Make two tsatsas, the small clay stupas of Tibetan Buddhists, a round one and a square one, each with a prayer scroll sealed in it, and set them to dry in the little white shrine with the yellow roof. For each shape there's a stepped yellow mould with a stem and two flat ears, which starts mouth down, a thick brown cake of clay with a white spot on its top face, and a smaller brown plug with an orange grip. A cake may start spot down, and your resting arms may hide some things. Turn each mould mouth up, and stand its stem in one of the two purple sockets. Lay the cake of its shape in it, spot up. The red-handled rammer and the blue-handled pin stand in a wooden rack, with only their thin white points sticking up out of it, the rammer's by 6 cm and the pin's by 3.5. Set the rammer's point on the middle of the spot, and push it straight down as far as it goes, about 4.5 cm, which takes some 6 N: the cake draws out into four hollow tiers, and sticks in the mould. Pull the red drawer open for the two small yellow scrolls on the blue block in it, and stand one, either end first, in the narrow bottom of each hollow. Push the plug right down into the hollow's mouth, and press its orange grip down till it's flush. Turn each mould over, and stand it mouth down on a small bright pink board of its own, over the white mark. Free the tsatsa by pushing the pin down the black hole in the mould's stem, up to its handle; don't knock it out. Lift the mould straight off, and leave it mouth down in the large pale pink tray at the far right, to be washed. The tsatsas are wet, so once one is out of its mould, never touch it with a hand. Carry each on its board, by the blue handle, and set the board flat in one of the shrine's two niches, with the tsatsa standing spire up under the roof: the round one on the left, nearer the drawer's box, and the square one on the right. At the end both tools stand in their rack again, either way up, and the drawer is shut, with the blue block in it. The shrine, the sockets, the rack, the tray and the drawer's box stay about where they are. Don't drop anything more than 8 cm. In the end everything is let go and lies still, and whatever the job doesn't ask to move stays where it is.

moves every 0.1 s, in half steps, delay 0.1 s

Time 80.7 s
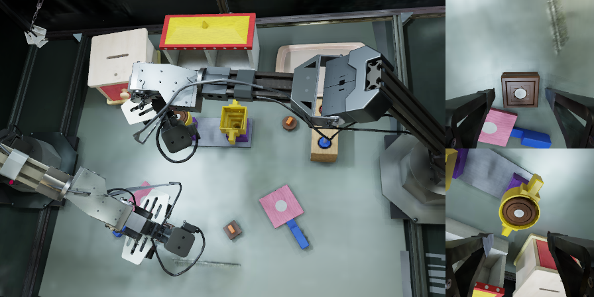C567 R438680344488596525592501540060 L425713280501600500538500592063

L499502499501502501471
L499500499500500500483
L501498499500500500489
L501498499500500500489
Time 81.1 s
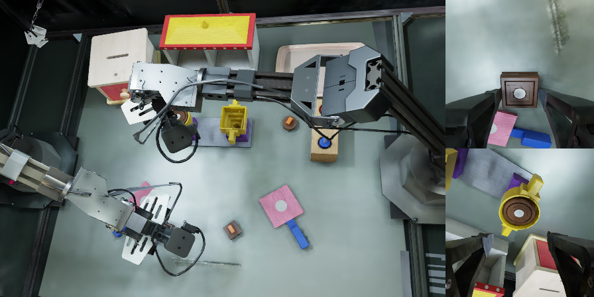C567 R438680344488596525592501540060 L425713281500600500539500592046

L501500499500500500489
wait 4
R515486505497516497500
R531472506493532496500
R555458514490554498500
R570450521489566500500
R586456528486572500500 L509488497499500496490
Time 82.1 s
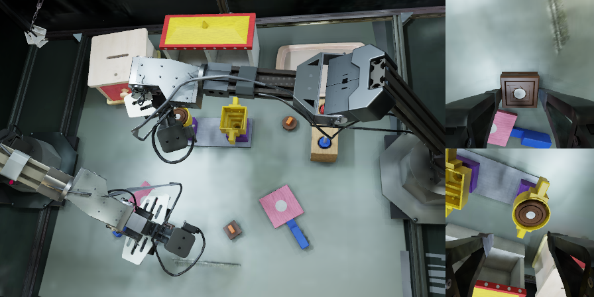C567 R446675344496598522599501514060 L425713280500600500539500592046

R594468529484572498500 L513476493497500494490
R596474527484572501500 L511466495497500494490
R597480526483572503500 L510460499
R596484521484572504500 L501454501499500499490
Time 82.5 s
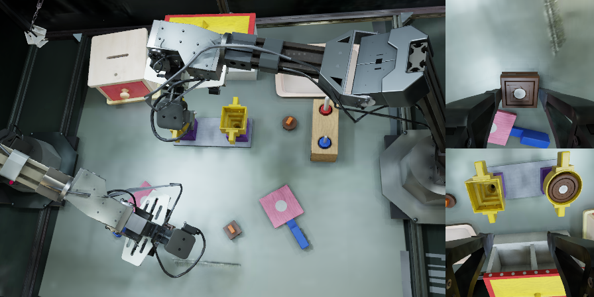C567 R462669348503599513595501469060 L426711280501600500539500592046

R597488523484572504500 L494450506501500501490
R596492524484572507500 L507436519500498500490
R594494523486572508500 L523424533500494497490
R594496523487574510500 L548414562499490496490
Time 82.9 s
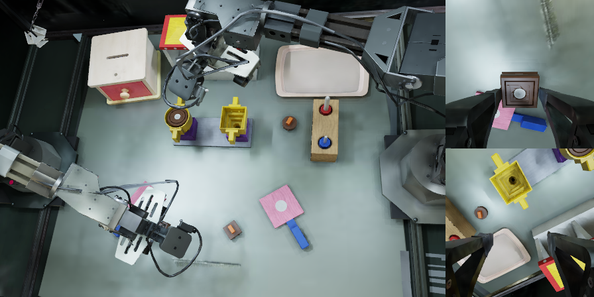C567 R480665352502600503572501430060 L425702281499600501539500592046

R593498521488574511500 L566406586499486496490
R593500524490574513500 L577412603499484496490
R594502523490572513500 L582418610499484496490
R592504523493572513500 L581432613500484497490
